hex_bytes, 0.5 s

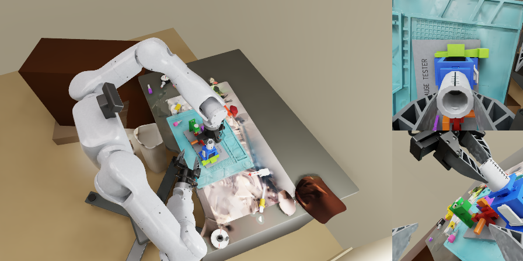R -29 1001 563, 17 -1 99, 68 72 -11, 80. L 62 996 631, 0 100 1, -87 0 -50, 34. Camera 1118, 0 82 57, 100 0 0

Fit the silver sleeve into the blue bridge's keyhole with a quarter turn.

80080080080080080005B8067FE880800800800C6C
